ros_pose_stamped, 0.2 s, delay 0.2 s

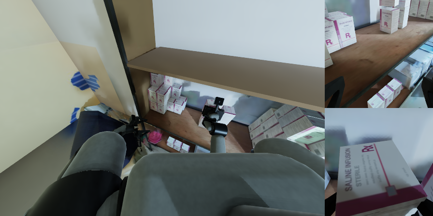R 497 -276 207, 88 -36 -32, -37 -93 1, 63. L 411 167 122, 30 -94 -15, -95 -30 0, 90. Base. Camera 65 62 657, 69 0 -72, 0 -100 0
right_pose: {position: {x: 0.4970, y: -0.2760, z: 0.2070}, orientation: {x: 0.797, y: -0.151, z: 0.574, w: 0.115}}
right_gripper: {position: 0.0632}
left_pose: {position: {x: 0.4106, y: 0.1667, z: 0.1221}, orientation: {x: 0.611, y: -0.450, z: 0.525, w: 0.385}}
left_gripper: {position: 0.0896}
base: {forward: 0.0000, left: 0.0000, turn_left: 0.000}

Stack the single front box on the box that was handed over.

right_pose: {position: {x: 0.4967, y: -0.2805, z: 0.1953}, orientation: {x: 0.795, y: -0.154, z: 0.574, w: 0.120}}
right_gripper: {position: 0.0588}
left_pose: {position: {x: 0.4107, y: 0.1667, z: 0.1223}, orientation: {x: 0.611, y: -0.450, z: 0.525, w: 0.385}}
left_gripper: {position: 0.0900}
base: {forward: -0.0001, left: -0.0001, turn_left: 0.000}
